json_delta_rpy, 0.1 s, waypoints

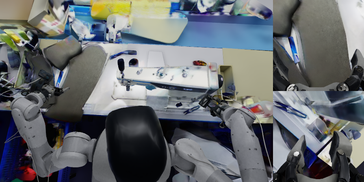R 274 -430 193, 50 8 -86, 74 -56 38, 47. L 353 439 186, 76 -32 -57, -40 -92 -1, 126. Camera 30 -8 1149, 30 1 -96, 6 -100 1

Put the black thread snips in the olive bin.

{"right": {"position": {"x": -14.1, "y": 31.1, "z": -36.0}, "rotation": {"roll": -2.3, "pitch": 9.3, "yaw": 11.8}, "grip": 0.36}}
